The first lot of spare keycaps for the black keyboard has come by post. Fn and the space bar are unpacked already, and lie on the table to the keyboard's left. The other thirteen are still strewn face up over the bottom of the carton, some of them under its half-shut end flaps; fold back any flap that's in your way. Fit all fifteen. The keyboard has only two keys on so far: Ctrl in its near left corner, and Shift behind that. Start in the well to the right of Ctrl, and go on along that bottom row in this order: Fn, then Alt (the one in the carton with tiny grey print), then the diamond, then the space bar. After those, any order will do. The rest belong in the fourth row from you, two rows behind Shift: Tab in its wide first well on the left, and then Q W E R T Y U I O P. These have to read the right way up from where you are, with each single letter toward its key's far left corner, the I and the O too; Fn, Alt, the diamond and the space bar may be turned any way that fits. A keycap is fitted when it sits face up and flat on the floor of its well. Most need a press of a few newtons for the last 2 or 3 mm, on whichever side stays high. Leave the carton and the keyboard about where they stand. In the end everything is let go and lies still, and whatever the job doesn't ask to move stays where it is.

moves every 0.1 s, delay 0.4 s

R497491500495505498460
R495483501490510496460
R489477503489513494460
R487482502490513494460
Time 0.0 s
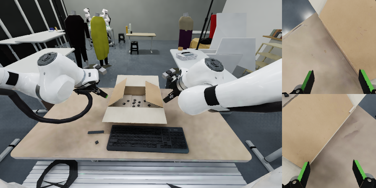C537 R544609385478583552576481562087e596508258 L439607388522582553584511448087e387508258

R480492502491513494460
R475493503491513494460
R471493504491513493460
R471493503491513492466
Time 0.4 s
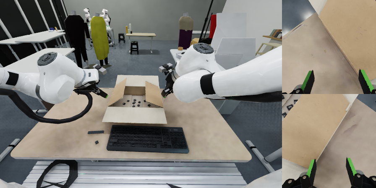C537 R541603385489590543583484553060e593508258 L439607388522582553584511448087e387508258

R471493504492514492475
R471494503493514492485
R471494503494513492500
R470494502494513491500
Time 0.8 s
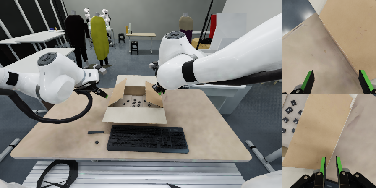C537 R530600385505595531591483538019e587508268 L439607388522582553584511448087e387508258

R469497502494514490500
R468501503494514490500
R467506503495513490500
R467508503496513490500
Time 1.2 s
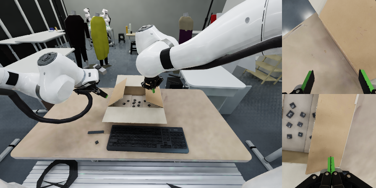C537 R518599386520596518595476522000e580512286 L439607388522582553584511448087e387508258

R479503502498508494500
R493511503499504496500
R504516502500504497500
R501521500499504497500
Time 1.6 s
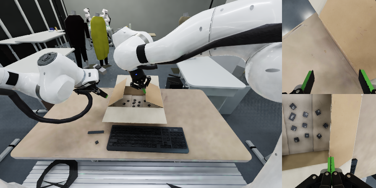C537 R505601387536593505593464505000e570523306 L439607388522582553584511448087e387508258

R500518501
R504510502
R507507500
R505508499
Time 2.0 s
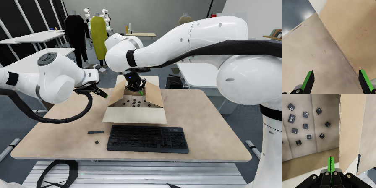C537 R502607387542591499591458499000e563531313 L439607388522582553584511448087e387508258

R504507500
R503506500
R504505500
R503505499
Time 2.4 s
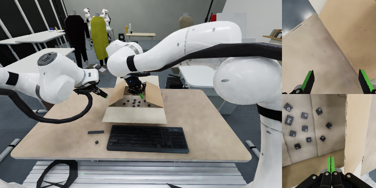C537 R503612387543590499590457498000e563532314 L439607388522582553584511448087e387508258

R503505500
R502503500
hold
hold
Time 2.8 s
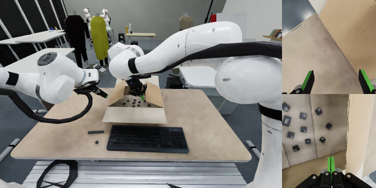C537 R504615387543590499590457498000e564531313 L439607388522582553584511448087e387508258

hold
hold
hold
hold
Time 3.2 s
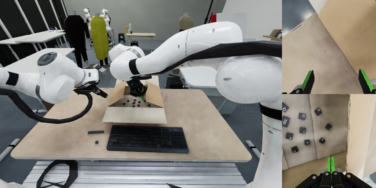C537 R505616387543590499590457498000e564531313 L439607388522582553584511448087e387508258

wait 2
R509488500 L500500500500500500460
R519477500 L500500500500500500460
R523473499 L500500500500500500460
R524478498 L500500500500500500460
R524482499 L500500500500500500460
R524482500 L500500500500500500460
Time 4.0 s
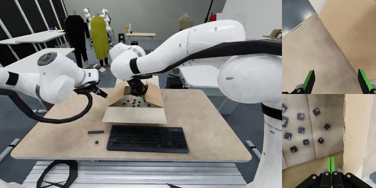C537 R507613387543590499590457498000e565529312 L439607388522582553584511448080e387508258

R526482499500500502500 L500500500500500500460
R528485498500499503500 L500500500500500500467
R528487500500499504500 L500500500500500500478
R529491499500500505500 L500500500500500500488
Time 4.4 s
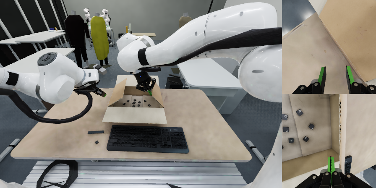C537 R517603387543590499590457498000e571522306 L439607388522582553584511448038e387508258

R531497499500500506500
R531499500500499505500
R529503499500499506500 L503493500496497501500
R528509499500500507500 L505486500492493503500
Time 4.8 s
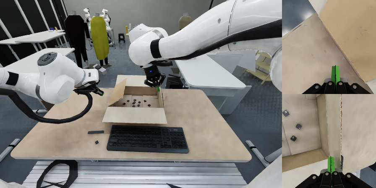C537 R529596387538592499592462498000e578516298 L439607388522582553584511448001e387508258

R530511500500500506500 L506482501491493504500
R527514499500499506500 L509484501492493504500
R522519498500499507500 L511490500492492504500
R523521500500500506500 L513491501493493504500
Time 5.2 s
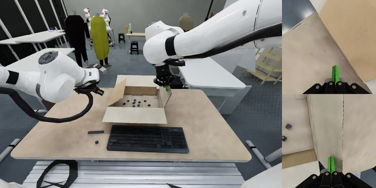C537 R542597387530595499595470498000e583512289 L440606388520584551586510450000e388508258

R522522499500499506500 L518490502492493504500
R518523497500499506500 L521492501491491505500
R516519497500500505500 L519493502493493505500
R516498492500498502500 L517493502495494504500
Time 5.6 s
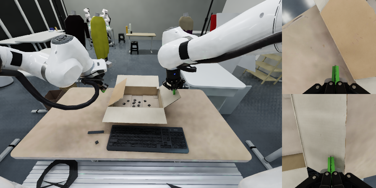C537 R553603386521598499598479497000e587509282 L444600388510590542590509458000e392508259

R514479487500497501500 L514495501494492504500
R519471481500497501500 L520494501493492505500
R524482480499495502500 L522492503493493505500
R526494480499494502500 L519494502494493505500
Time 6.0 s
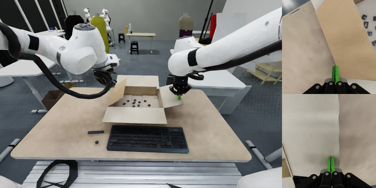C537 R562611385514599499599486498000e589509277 L453596388501595532594511467000e396508266

R527497479499494502500 L519493501494492506500
R516496486500496501500 L514495500496495504500
R516495486499496502500 L513497502496495504500
R521496483499494502500 L515500501496493504500
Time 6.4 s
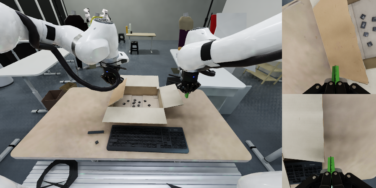C537 R570602378512599500599488503000e591508266 L460594388492597523596514476000e400509275

R530494478499494502500 L524499501495493506500
R518495484500496501500 L517499502497496504500
R516497486499496501500 L514501502497495504500
R521496484499495502500 L517503500496493505500
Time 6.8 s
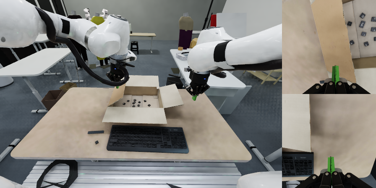C537 R579601371509600500599491510000e592508257 L466593388484597515597518484000e403511285

R530493477500494502500 L526506500494493507500
R518494484500496501500 L518504503497495505500
R517497486500496501500 L505508503498497503500
R522497485499494501500 L499514500499498502500
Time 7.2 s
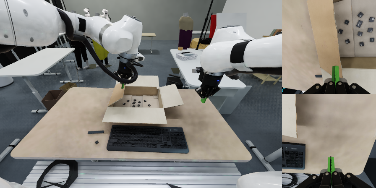C537 R588599364507600499598493517000e594509248 L474593387477597509597524491000e408515295

R529493479499494502500 L501522499498497502500
R518494484500496501500 L502517501
R513497489500497500500 L498510502
R514499490499497500500 L496508501
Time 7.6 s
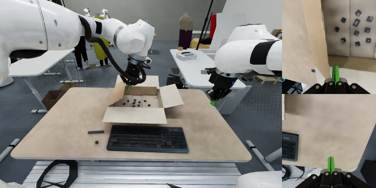C537 R597597356504600500597496523000e596512239 L480597388470596502595530496000e414521304

R516496489500497501500 L495511499
R512495491 L496510500
R509498493500498500500 L497506500
R508499495 L497504500
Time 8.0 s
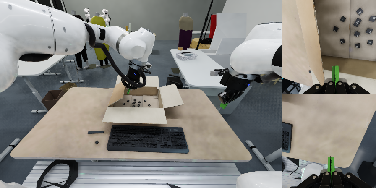C537 R604596350502600500596498529000e597515232 L480604388469595500595531498000e416523306

R508498496499498500500 L497505500
R506497495 L497504501
R506497495 L498504500
R507498495500498500500 L498504500
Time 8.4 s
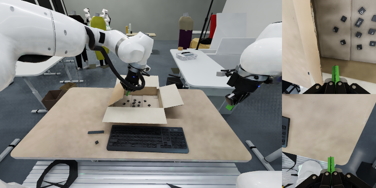C537 R609595347500600501595500531000e597516228 L479607388469595500595531498000e415523306

R505499496 L498503500
R503499498
hold
hold
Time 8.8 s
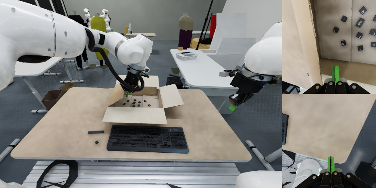C537 R611594345500600500594500533000e598517227 L478609388469595500595531498000e415523306

hold
hold
hold
hold
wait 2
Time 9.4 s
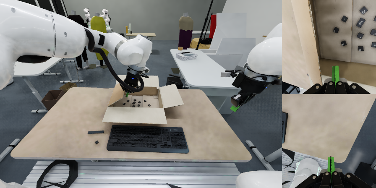C537 R612594344499600500594501534000e598518226 L477610388469595500595531498000e414522306

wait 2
L484487500
L468475500
L461471499
L468480497
L477490498
L473491499499500498500
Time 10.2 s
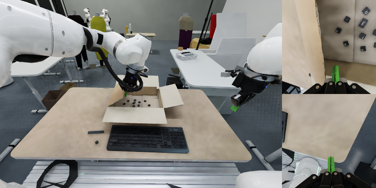C537 R612594344500600500594500534000e598517226 L473607388469595501595531498000e413521304

L468490499500500496500
L469492498500500495500
L471499498500501496500
L471505499499501496500
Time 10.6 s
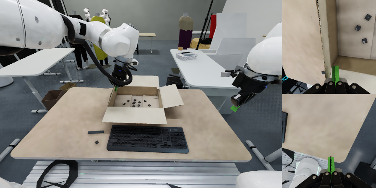C537 R612594344500600500594500534000e598517226 L460598388469595501595531498000e407516296

L471507500500500496500
L472510499500500495500
L474515498500500496500
L475518499500500496500
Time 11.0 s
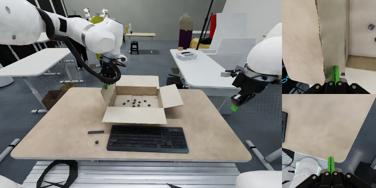C537 R612594344500600500594500534000e598517226 L446596388474597501597526498000e402512288

L479522500500501496500
L482525499500501496500
L484527499500500496500
L499509488499506496500
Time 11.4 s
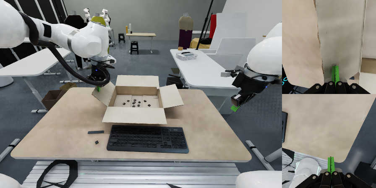C537 R612594344500600500594500534000e598517226 L434601389480598500598520499000e398510283

L515492475498512496500
L517486477499509497500
L514495480498508497500
L517501480498511497500
